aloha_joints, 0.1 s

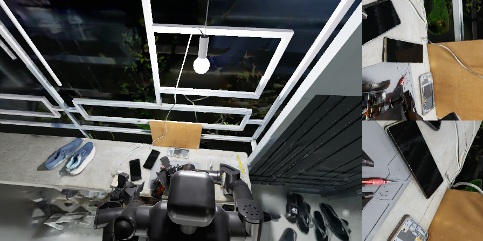R joints -49 -10 92 -94 -85 21 -54, 385 177 41, 57 42 -71, 59 -81 -1, 32. L joints 57 8 42 -160 21 52 -35, 255 322 164, 78 -24 -58, -28 -96 3, 105. Camera -73 19 1199, 62 4 -79, 6 -100 0
[0.990, 0.133, 0.741, -2.794, 0.364, 0.908, -0.609, 1.00, -0.848, -0.183, 1.610, -1.637, -1.483, 0.361, -0.951, 0.30]

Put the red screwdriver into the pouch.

[0.990, 0.133, 0.741, -2.794, 0.364, 0.908, -0.609, 1.00, -0.841, -0.146, 1.622, -1.542, -1.458, 0.346, -0.898, 0.31]
